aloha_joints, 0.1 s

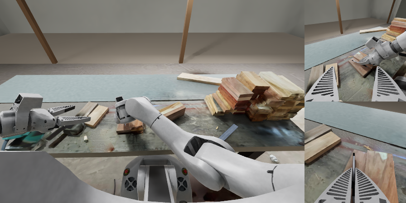R joints -62 14 -45 -76 38 -56 -41, 299 218 66, 57 27 -77, 43 -91 0, 5. L joints 140 45 -51 -125 -41 27 -44, 164 360 252, 69 -49 -53, -57 -82 0, 116. Base. Camera -223 25 668, 75 0 -67, 0 -100 0
[2.446, 0.777, -0.888, -2.173, -0.723, 0.475, -0.772, 0.97, -1.080, 0.241, -0.780, -1.326, 0.660, -0.972, -0.716, 0.04, 0.000, 0.000, 0.000]

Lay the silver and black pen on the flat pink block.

[2.446, 0.777, -0.888, -2.173, -0.723, 0.475, -0.772, 0.97, -1.054, 0.263, -0.805, -1.220, 0.640, -0.894, -0.676, 0.00, 0.000, 0.000, 0.000]
